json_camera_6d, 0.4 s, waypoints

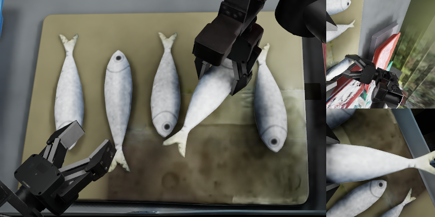R 101 -51 773, -14 67 73, -86 -45 25, 55. L -105 43 656, 64 -68 36, 69 30 -66, 76. Camera 1624, -10 -30 -95
{"right": {"position": [0.101, -0.051, 0.773], "rotation": [-0.499, 0.589, -0.636, -0.855, -0.451, 0.254], "gripper": 0.055}, "left": {"position": [-0.105, 0.043, 0.656], "rotation": [-0.339, -0.671, -0.660, 0.686, 0.304, -0.661], "gripper": 0.076}}

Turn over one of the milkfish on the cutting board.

{"right": {"position": [0.093, -0.040, 0.737], "rotation": [-0.587, 0.193, -0.786, -0.710, -0.589, 0.386], "gripper": 0.049}, "left": {"position": [-0.067, 0.027, 0.645], "rotation": [-0.441, -0.639, -0.630, 0.583, 0.330, -0.743], "gripper": 0.075}}
